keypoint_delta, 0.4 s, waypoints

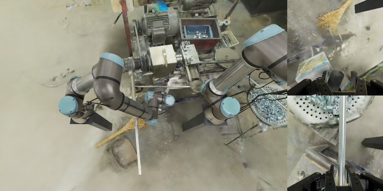R 802 1021 557, 0 100 0, -76 -1 -65, 26. L 85 1176 408, -24 89 38, -92 -34 21, 56. Camera 1846, -2 94 34, 100 2 0

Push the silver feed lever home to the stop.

R524500524491499502508500498 L500500500504502499496499500
